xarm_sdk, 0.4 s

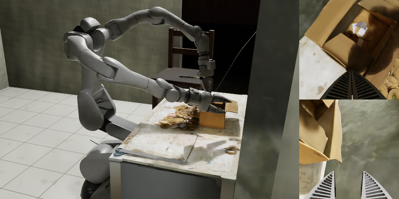R 775 25 153, 76 56 -33, 36 5 93, 59. L 633 311 113, 23 -26 -94, -75 -66 0, 0. Camera 959 -1667 796, -32 88 -34, 94 34 0
right.set_servo_cartesian([774.7, 25.4, 153.2, 109.3, -9.4, 123.3])
right.set_gripper_position(416)
left.set_servo_cartesian([632.9, 310.7, 112.7, -180.0, -20.1, -48.3])
left.set_gripper_position(0)

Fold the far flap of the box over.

right.set_servo_cartesian([798.8, 44.0, 129.1, 105.9, -0.1, 128.8])
right.set_gripper_position(427)
left.set_servo_cartesian([631.0, 309.7, 108.8, -180.1, -20.0, -48.3])
